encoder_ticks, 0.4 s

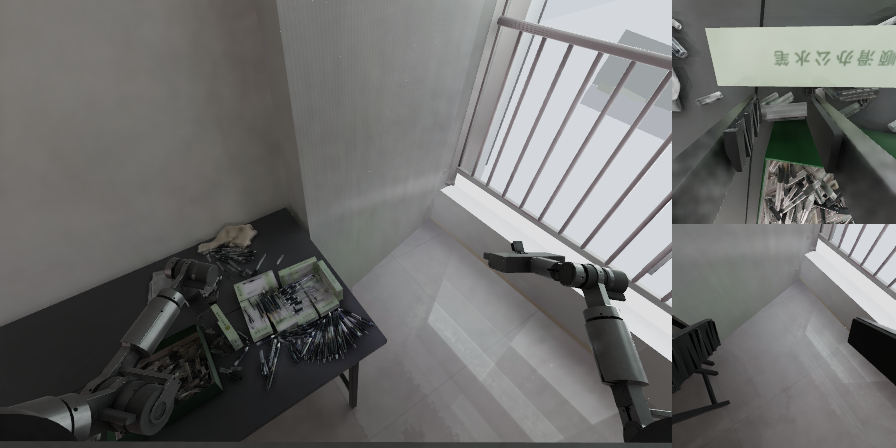R joints 107 -69 -69 -78 14 54 -10, 702 -503 236, 73 2 -68, 1 -100 -2, 96. L joints 58 88 -96 -53 11 85 36, 573 460 83, 4 3 -100, -74 -67 -5, 33. Torso joints 340. Base. Camera 58 -1 1055, 70 3 -72, 1 -100 -3
3260,1258,1260,1164,2209,2659,1930,96,2708,3045,957,1446,2169,3011,2460,33,340,0,0,2048

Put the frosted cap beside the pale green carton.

3260,1258,1260,1164,2209,2659,1930,96,2704,3041,955,1498,2169,2964,2455,30,340,0,0,2048
